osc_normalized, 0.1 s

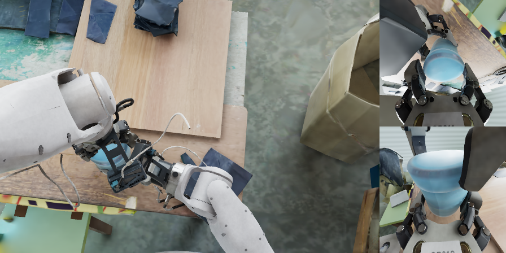R 378 226 77, 28 96 0, 96 -28 0, 87. L 373 220 135, 0 0 -100, -55 83 0, 93. Camera 154 23 930, 34 3 -94, 10 -99 0

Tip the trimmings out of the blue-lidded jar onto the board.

[0.000, 0.000, 0.000, 0.000, 0.000, 0.000, -0.04, 0.001, -0.007, 0.000, -0.001, -0.002, 0.142, -0.12]
